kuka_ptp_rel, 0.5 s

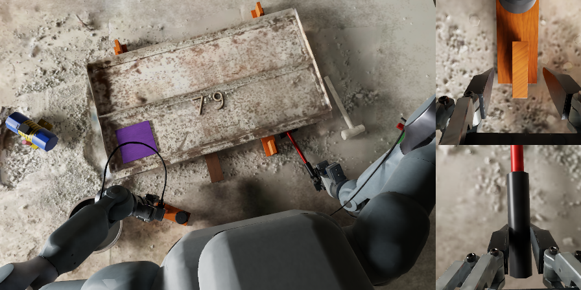R joints 0 40 -133 100 99 32 27, 154 -341 27, 29 8 -95, 27 -96 0, 22. L joints 55 -24 35 -101 27 2 45, 155 267 53, -13 -22 -97, -85 53 0, 51. Camera 140 43 1331, 16 -3 -99, -21 -98 0

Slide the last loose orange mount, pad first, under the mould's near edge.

R: PTP_REL {A1 -0.04, A2 0.09, A3 0.06, A4 0.07, A5 0.01, A6 0.01, A7 0.14}
R: GRIP(0.0)
L: PTP_REL {A1 0.07, A2 -0.70, A3 0.20, A4 0.75, A5 0.35, A6 -0.03, A7 -0.24}
L: GRIP(49.9)
